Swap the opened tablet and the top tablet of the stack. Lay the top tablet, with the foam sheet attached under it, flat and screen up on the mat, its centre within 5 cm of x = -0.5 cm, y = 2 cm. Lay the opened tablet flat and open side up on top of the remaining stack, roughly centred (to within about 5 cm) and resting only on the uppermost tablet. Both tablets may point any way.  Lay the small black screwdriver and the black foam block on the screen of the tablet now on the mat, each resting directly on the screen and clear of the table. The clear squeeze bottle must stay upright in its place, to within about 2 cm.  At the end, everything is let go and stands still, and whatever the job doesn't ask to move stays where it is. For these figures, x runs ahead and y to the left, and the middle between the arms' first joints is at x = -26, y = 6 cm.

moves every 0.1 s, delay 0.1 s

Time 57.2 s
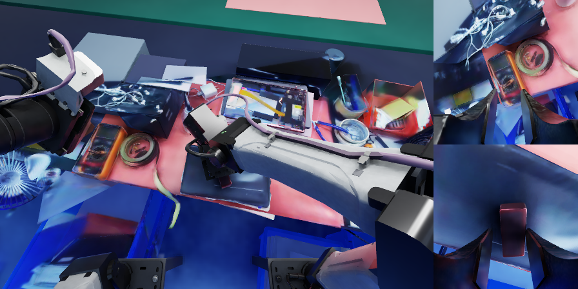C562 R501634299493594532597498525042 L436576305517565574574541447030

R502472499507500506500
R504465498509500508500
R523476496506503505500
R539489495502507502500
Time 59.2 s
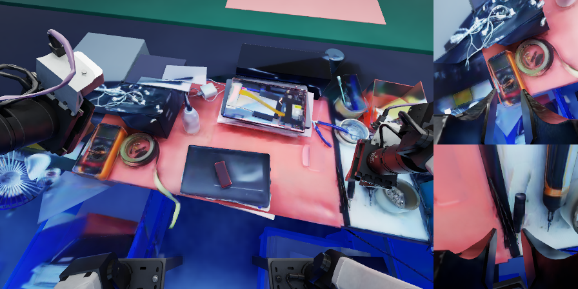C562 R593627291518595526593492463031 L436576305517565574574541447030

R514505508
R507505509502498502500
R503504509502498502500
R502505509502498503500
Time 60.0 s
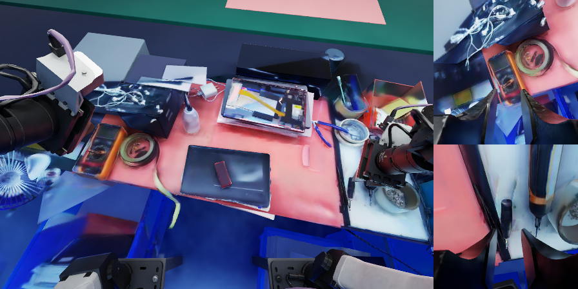C562 R597628291517595526593493463031 L436576305517565574574541447030

R502500504
R501500502
hold
hold
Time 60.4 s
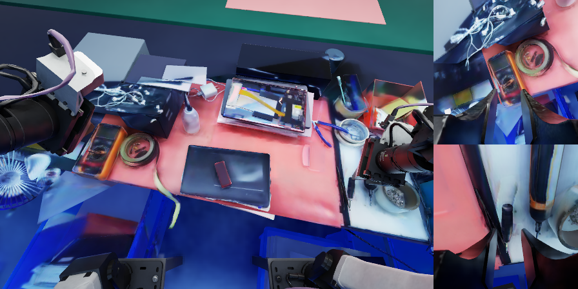C562 R597628292516595528593495464031 L436576305517565574574541447030

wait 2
R500508499497501502500
R500514498495502503500
R500517497494502504500
R500515496494502504500
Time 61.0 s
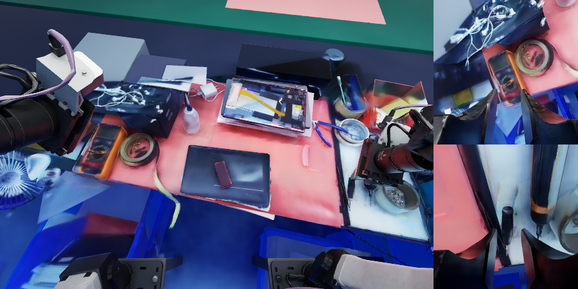C562 R597631293514596525593496464031 L436576305517565574574541447030

R500511498495502503500
R500509499496502502500
R499509498496502502500
R499509497496502502500
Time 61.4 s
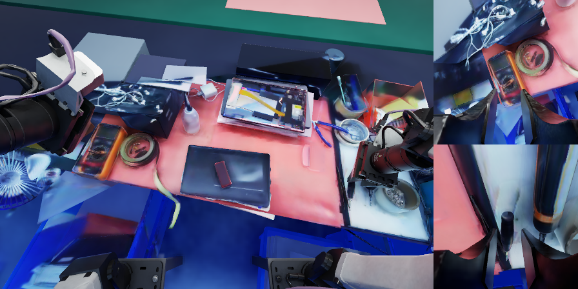C562 R598635292511597521593497464031 L436576305517565574574541447030

R499509497496502502500
R499507498497502502500
R499505497497502501500
R499502497
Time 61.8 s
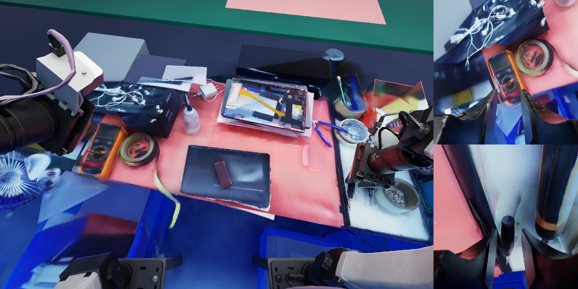C562 R597637292509598518593498464031 L436576305517565574574541447030

R499501497
R499501497
R498501497498502500476
R498501497498502500476
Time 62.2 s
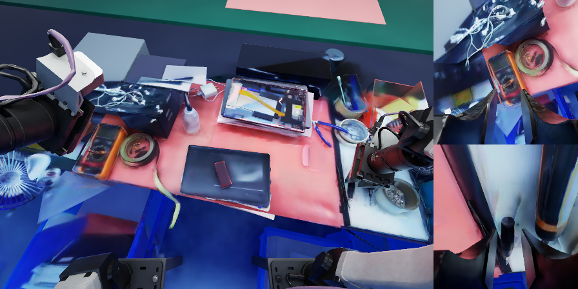C562 R598638292509598518593498464025 L436576305517565574574541447030

R498501497498501500487
R498501497499501501490
R499501497499500500490
R499501497499500500490
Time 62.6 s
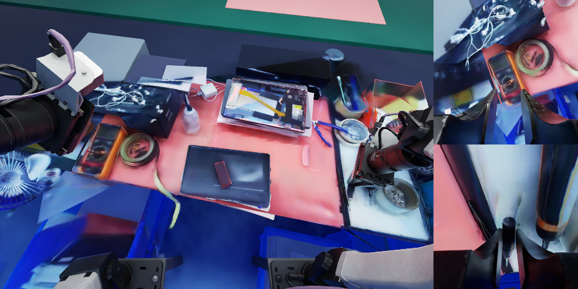C562 R597638292509598518593498462017 L436576305517565574574541447030

R498501497
R499501497
R499501497
R499501497
R499501497
R499501497
R499501498
R499501498
R499501498
R499501498
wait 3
R500493499502500499490
R500486499504500497490
R499472500509500493490
R500458503514500490490
R490457507515500491490
R478465509512500494490
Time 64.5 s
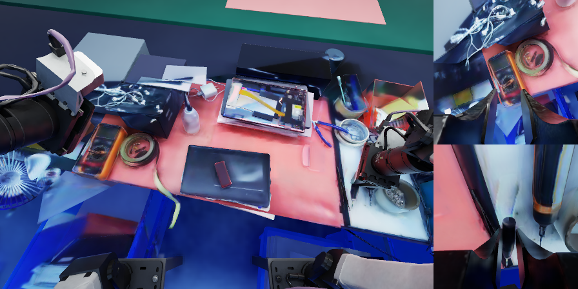C562 R597631292515595526592496462017 L436576305517565574574541447030

R453482511505500499490
R436494511501500503490
R427497512499502505490
R426496511499505506490
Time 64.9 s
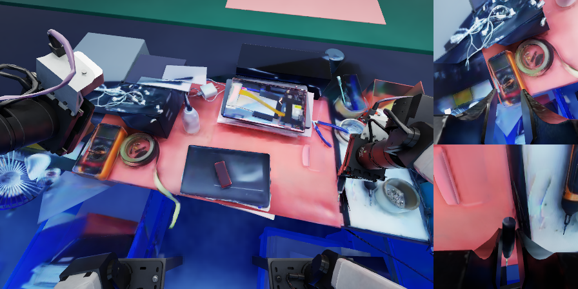C562 R581626295515594532594496467017 L436576305517565574574541447030

R428495512500507506490
R428494512500508505490
R429494515500508505490
R428493518500509505490
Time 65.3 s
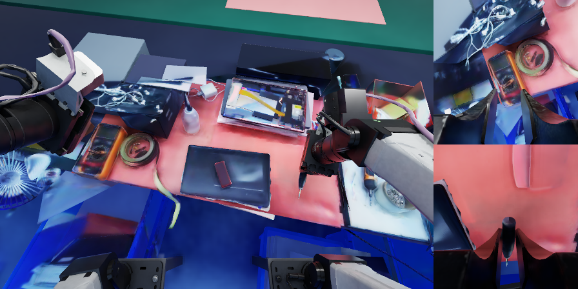C562 R556626298509595529595500469017 L436576305517565574574541447030

R430493521501509506490
R432492521502509506490
R443496518500508504490
R452499516499507503490
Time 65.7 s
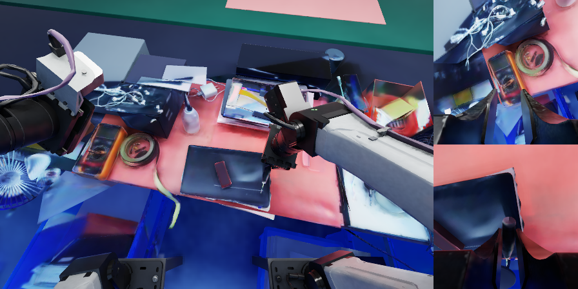C562 R533627302505596528595505468017 L436576305517565574574541447030

R471509512496506500490
R484517508493505498490
R493517506493504497490
R496513505495502497490
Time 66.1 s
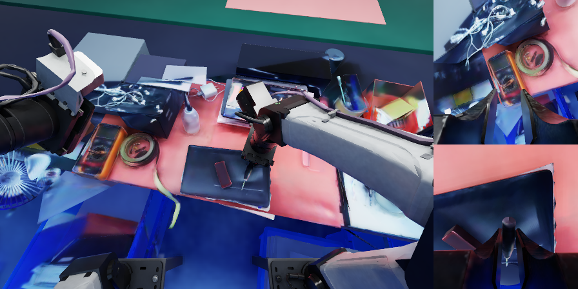C562 R524632304506597521593502463017 L436576305517565574574541447030

R496505505497501498490
R495501507
R495499507
R495498507
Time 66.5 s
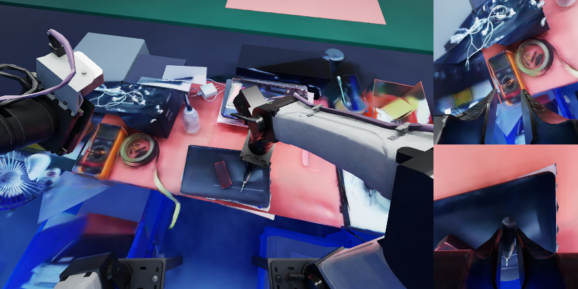C562 R524635304508598517593499462017 L436576305517565574574541447030

R495498507501500499516
R495498507501500499516
R495498507501500499513
R496497505
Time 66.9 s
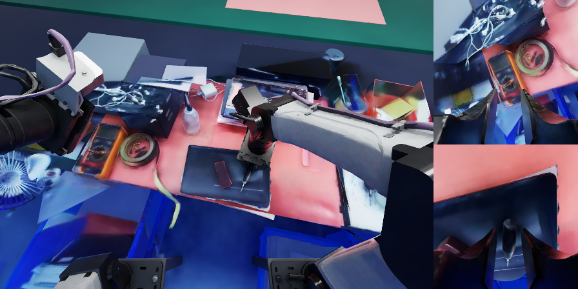C562 R523635304509598517592498462031 L436576305517565574574541447030

R498497503
hold
hold
R501501498
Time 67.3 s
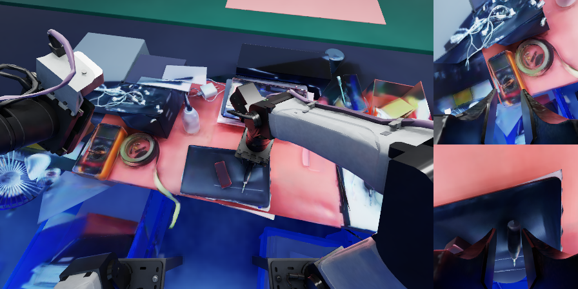C562 R522635306509598518592499462031 L436576305517565574574541447030

R501501498
hold
hold
R500492499
R500484499
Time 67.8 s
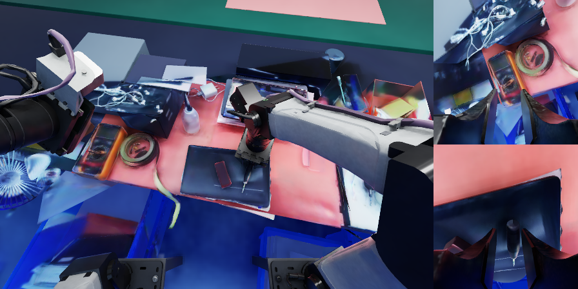C562 R523635306509598517592498462031 L436576305517565574574541447030

R503466500
R507452500
R523444498
R540440496
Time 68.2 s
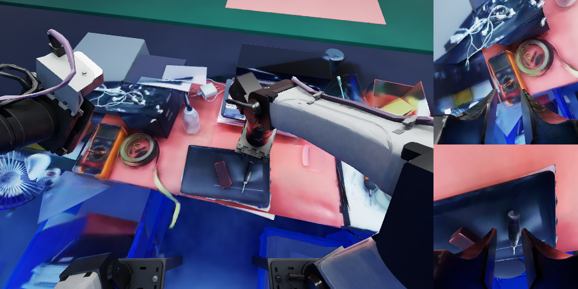C562 R522627307510598516592497462031 L436576305517565574574541447030

R548447493
R545456492
R531468491498496501500
R522475491498495502500
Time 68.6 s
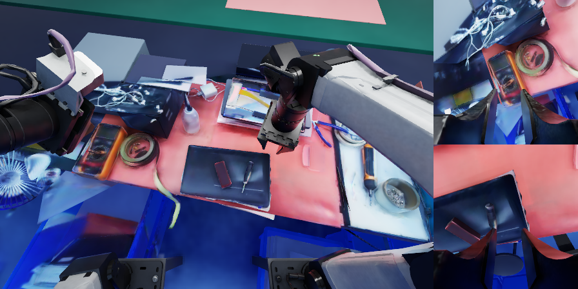C562 R536613307512598517591497459031 L436576305517565574574541447030

R512482493500495503500
R505486494501496503500
R500488496502497504500
R499489497503498504500
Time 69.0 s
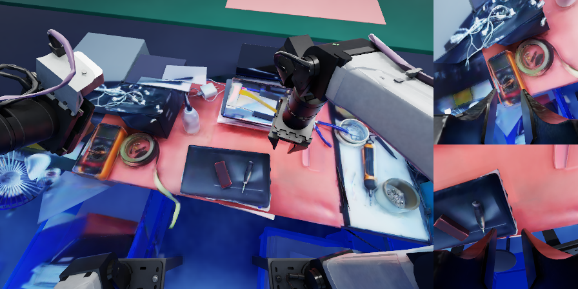C562 R540610306513598514592494461031 L436576305517565574574541447030

R498489499503498505500
R498489499503498505500
R499490499503499504500
R499494500502499503500
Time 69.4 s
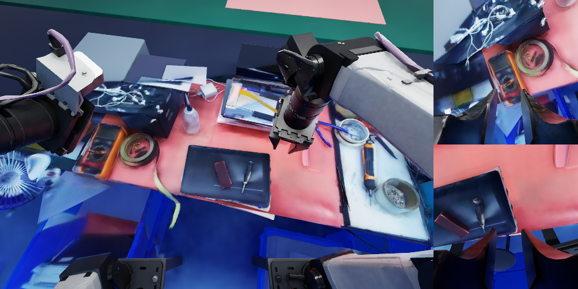C562 R540608305511598516592496462031 L436576305517565574574541447030

R499497500
hold
hold
hold
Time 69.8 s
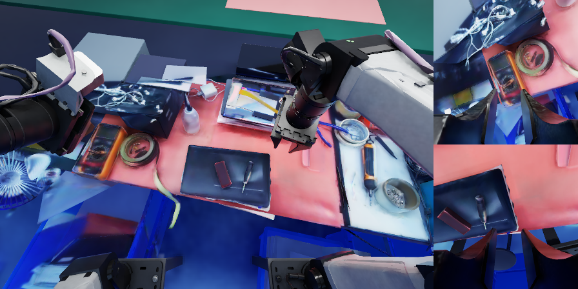C562 R540607305509598517593498463031 L436576305517565574574541447030

hold
hold
hold
hold
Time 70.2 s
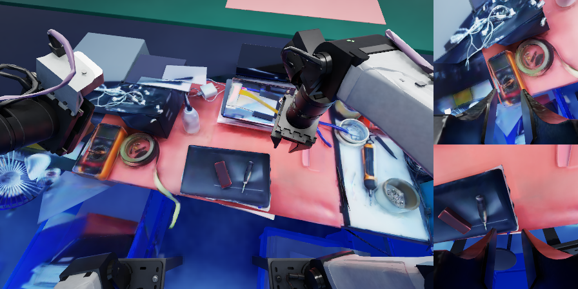C562 R540607305508598517593499463031 L436576305517565574574541447030

hold
hold
hold
hold
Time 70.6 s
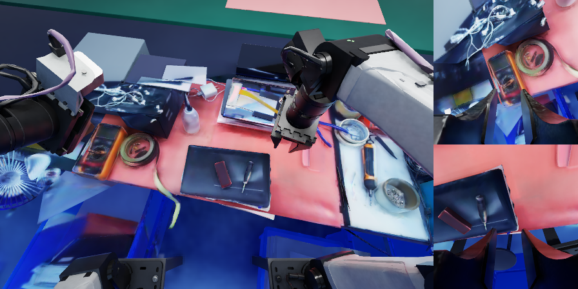C562 R540607305508598517593499463031 L436576305517565574574541447030

hold
hold
hold
hold
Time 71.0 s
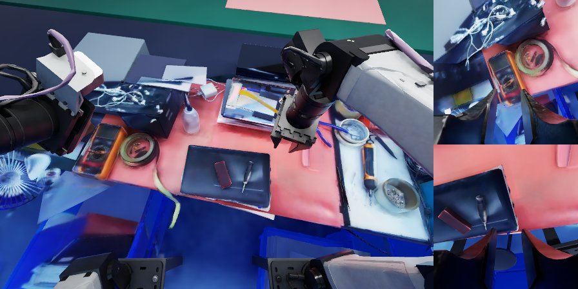C562 R540607305508598517593499463031 L436576305517565574574541447030

done
